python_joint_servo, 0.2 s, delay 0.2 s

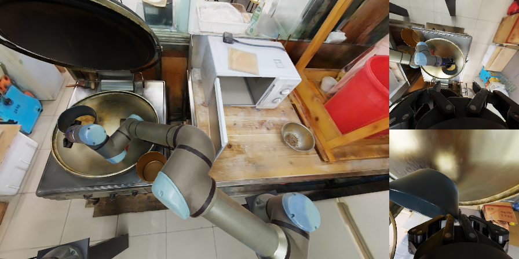R joints 139 -22 55 -176 -85 -23, 533 442 41, 44 66 -61, -90 36 -26, 11. L joints 72 -126 112 -104 -83 -16, 380 457 419, 47 -2 -88, 1 100 -2, 88. Camera 76 6 763, 46 -21 -87, -22 -97 11
right.servo_j([2.422, -0.392, 0.964, -3.069, -1.476, -0.396])
right.gripper.move(0.011)
left.servo_j([1.250, -2.194, 1.962, -1.824, -1.451, -0.274])
left.gripper.move(0.088)

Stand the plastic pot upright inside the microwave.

right.servo_j([2.423, -0.397, 0.966, -3.070, -1.477, -0.396])
right.gripper.move(0.000)
